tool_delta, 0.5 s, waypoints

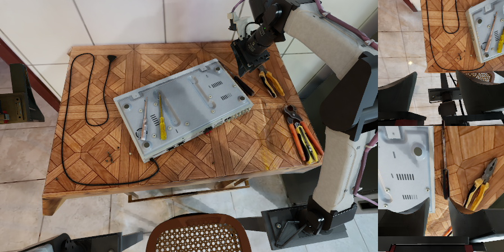R 226 489 470, -14 94 31, 85 -4 52, 40. L -329 359 190, -6 87 48, 99 -1 14, 86. Camera 589, 6 89 45, 100 -7 0

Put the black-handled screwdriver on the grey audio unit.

R496508523506499493501 L500500500500500500501
